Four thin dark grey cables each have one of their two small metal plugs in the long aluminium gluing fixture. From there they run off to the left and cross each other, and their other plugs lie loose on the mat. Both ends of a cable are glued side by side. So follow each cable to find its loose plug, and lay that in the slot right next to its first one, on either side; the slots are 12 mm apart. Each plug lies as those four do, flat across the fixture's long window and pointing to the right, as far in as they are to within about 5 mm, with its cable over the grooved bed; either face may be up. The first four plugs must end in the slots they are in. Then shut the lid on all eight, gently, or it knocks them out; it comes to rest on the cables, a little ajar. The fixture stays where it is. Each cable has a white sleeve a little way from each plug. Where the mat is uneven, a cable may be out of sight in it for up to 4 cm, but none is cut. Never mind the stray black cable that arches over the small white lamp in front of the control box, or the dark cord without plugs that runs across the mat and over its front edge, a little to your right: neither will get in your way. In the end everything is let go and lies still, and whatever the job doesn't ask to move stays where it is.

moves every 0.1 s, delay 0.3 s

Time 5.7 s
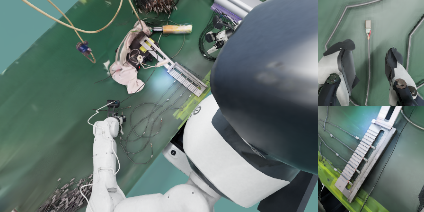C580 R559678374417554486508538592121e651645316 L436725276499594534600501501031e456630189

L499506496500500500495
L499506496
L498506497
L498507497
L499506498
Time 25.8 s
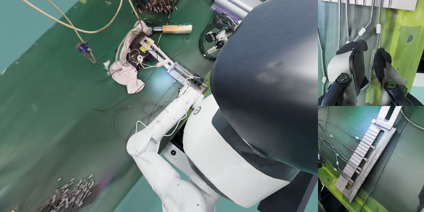C580 R559678374417554486508537592121e651645316 L539715303514594530588502453008e476652228

L461498439499484499500e475481433
L459499440500484500500
L460502439500484500512
L460504438499484499512
L460505438498483499515
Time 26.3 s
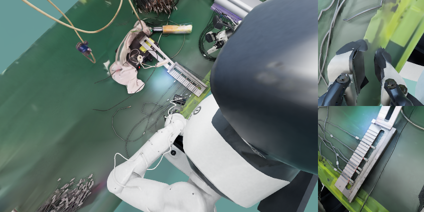C580 R559678374417554486508537592121e651645316 L520714275506594533597501477008e465645197

L459507438498483500509
L459508438499483500513
L459508437499483500509
L466510446498486500510
L472511456498489500506
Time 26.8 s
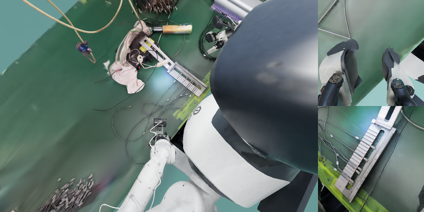C580 R559678374417554486508537592121e651645316 L497717242496594534600500510032e469625161

L484513475498494500500
L494514489
L501508498
L500503498
hold
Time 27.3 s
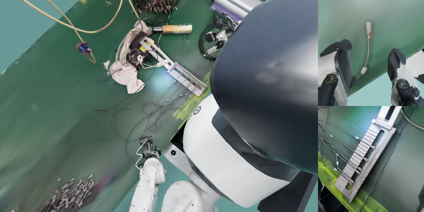C580 R559678374417554486508537592121e651645316 L488722228492594532598501522040e475612149

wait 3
L499506497500502500493
L499510495500504500493
L500517490500506500479
L500522488500508500482
L500519490499505499490
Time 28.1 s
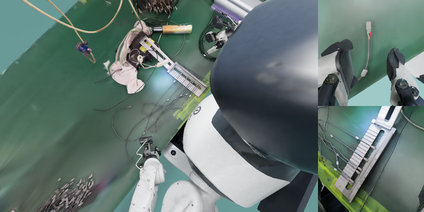C580 R559678374417554486508537592121e651645316 L488725226493594533598501518030e474613150

L500513496
L501508499
L502507499
L501505500500500500493
L500503500500500500493
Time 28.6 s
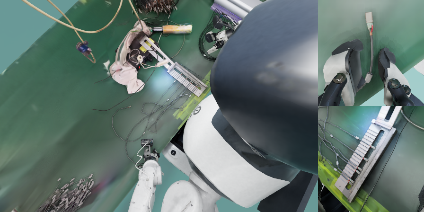C580 R559678374417554486508537592121e651645316 L488732224496594533599500512017e474615150

L499502500500500501486
L499501499500500501490
hold
hold
hold
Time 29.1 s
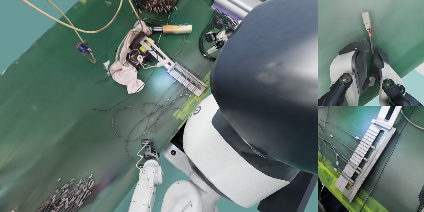C580 R559678374417554486508537592121e651645316 L488733224495594533599501512002e474616151

hold
L500494499
L500489499
L500481502
L500477503
L500481503
